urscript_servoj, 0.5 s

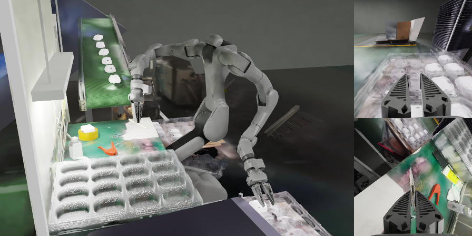R joints -8 -63 -86 -124 6 -16 58, 473 -36 390, 15 45 -88, 72 56 41, 13. L joints 140 -4 -16 -102 -44 -24 45, 1 628 132, 8 86 -50, 100 -9 0, 42. Camera 883 1744 1064, -33 -88 -34, -94 35 0
servoj([-0.1350, -1.0925, -1.5058, -2.1633, 0.0999, -0.2762, 1.0048]) # right
rq_move(228) # right
servoj([2.4509, -0.0733, -0.2863, -1.7763, -0.7748, -0.4252, 0.7857]) # left
rq_move(165) # left

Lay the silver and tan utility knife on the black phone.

servoj([-0.1255, -1.0881, -1.5156, -2.1642, 0.0931, -0.2628, 1.0073]) # right
rq_move(239) # right
